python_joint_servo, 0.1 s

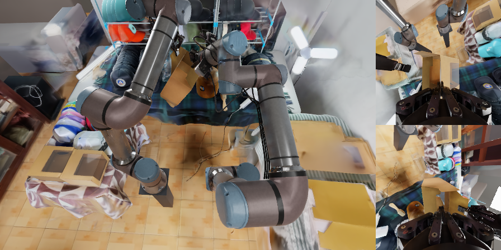R joints 96 -115 100 -113 -67 42, 405 30 507, 53 44 -72, 26 72 64, 1. L joints 67 -82 52 -61 -102 -2, 491 121 508, -6 -21 -98, 34 91 -22, 3. Camera -280 6 1073, 53 5 -85, 5 -100 -3
right.servo_j([1.669, -2.005, 1.737, -1.976, -1.164, 0.734])
right.gripper.move(0.001)
left.servo_j([1.165, -1.437, 0.910, -1.064, -1.789, -0.038])
left.gripper.move(0.003)

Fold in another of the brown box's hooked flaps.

right.servo_j([1.698, -2.043, 1.759, -1.970, -1.182, 0.758])
right.gripper.move(0.000)
left.gripper.move(0.000)
